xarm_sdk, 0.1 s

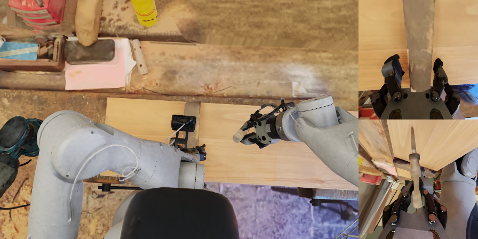R 337 -186 208, -1 52 -85, -93 -32 -18, 13. L 303 -34 94, 40 -6 -91, -4 -100 5, 80. Camera 199 -11 1194, 17 1 -99, 4 -100 0
right.set_servo_cartesian([337.4, -186.4, 208.2, -167.8, 29.2, -65.2])
right.set_gripper_position(94)
left.set_servo_cartesian([302.8, -34.4, 93.8, 177.0, -23.9, -1.1])
left.set_gripper_position(565)

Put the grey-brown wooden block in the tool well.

right.set_servo_cartesian([364.4, -197.6, 203.8, -168.9, 22.3, -65.3])
right.set_gripper_position(0)
left.set_servo_cartesian([304.1, -35.3, 92.8, 176.9, -24.0, -1.0])
left.set_gripper_position(270)
